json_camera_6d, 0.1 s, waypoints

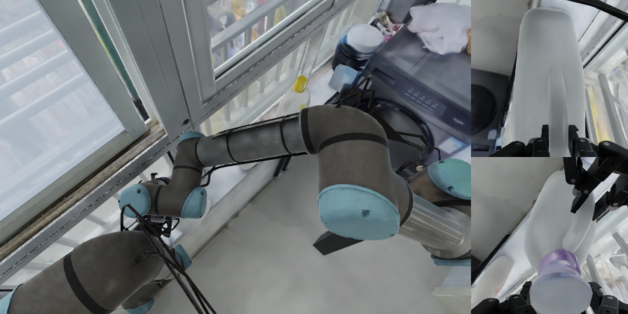R -202 91 947, 10 -4 99, -99 -6 9, 67. L -245 193 988, 36 -42 83, -90 -40 19, 25. Camera 1220, 0 -43 -90
{"right": {"position": [-0.202, 0.091, 0.947], "rotation": [-0.052, 0.997, 0.047, -0.994, -0.057, 0.094], "gripper": 0.067}, "left": {"position": [-0.245, 0.193, 0.988], "rotation": [-0.252, 0.814, 0.524, -0.899, -0.398, 0.186], "gripper": 0.025}}

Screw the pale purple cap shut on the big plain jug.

{"right": {"position": [-0.202, 0.090, 0.945], "rotation": [-0.220, 0.973, 0.072, -0.958, -0.229, 0.173], "gripper": 0.027}, "left": {"position": [-0.245, 0.193, 0.988], "rotation": [-0.250, 0.816, 0.521, -0.898, -0.397, 0.191], "gripper": 0.000}}
